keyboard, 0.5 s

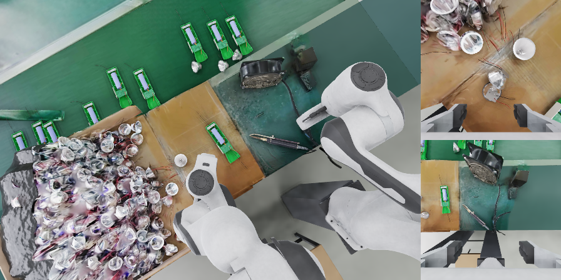R 320 951 226, 1 100 -3, 86 0 50, 78. L -34 1174 24, 0 100 1, 18 -1 98, 65. Camera 1248, -1 99 15, 100 1 0

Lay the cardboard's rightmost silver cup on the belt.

L> f5 q1
